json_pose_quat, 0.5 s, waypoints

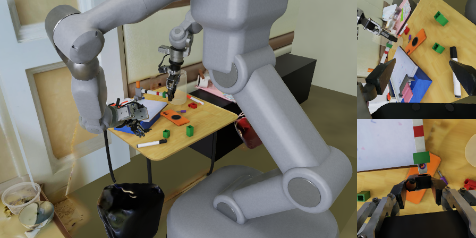R 398 -76 123, 14 6 -99, 40 -92 0, 42. L 268 175 140, 21 -88 -43, -57 24 -78, 88. Camera -568 827 713, 62 -62 -48, -70 -71 0
{"right": {"position": [0.398, -0.076, 0.123], "rotation": [0.014, -0.976, -0.205, -0.075], "gripper": 0.042}, "left": {"position": [0.268, 0.175, 0.140], "rotation": [0.078, 0.312, -0.785, 0.530], "gripper": 0.088}}

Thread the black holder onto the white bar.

{"right": {"position": [0.405, -0.074, 0.124], "gripper": 0.000}}
